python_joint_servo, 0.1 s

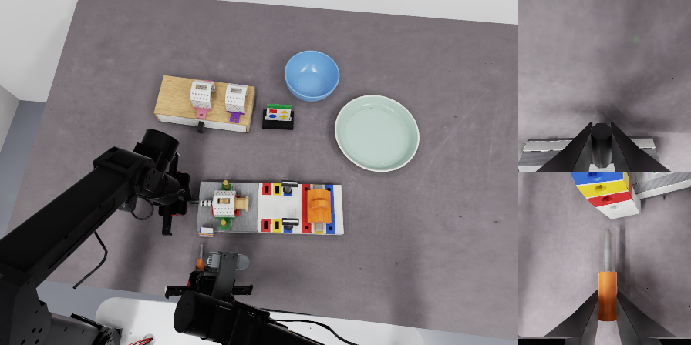R joints 78 110 61 -4 22 74, 154 129 21, 47 47 -75, 7 -86 -50, 13. L joints -15 102 63 -47 14 -109, 302 178 22, 2 -26 -97, 100 7 0, 14. Camera 144 5 763, 31 3 -95, 9 -100 0
right.servo_j([1.367, 1.924, 1.073, -0.074, 0.385, 1.290])
right.gripper.move(0.013)
left.servo_j([-0.270, 1.772, 1.105, -0.814, 0.247, -1.906])
left.gripper.move(0.014)

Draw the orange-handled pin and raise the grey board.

right.servo_j([1.368, 1.904, 1.075, -0.110, 0.396, 1.308])
right.gripper.move(0.000)
left.servo_j([-0.290, 1.769, 1.138, -0.858, 0.209, -1.924])
left.gripper.move(0.000)
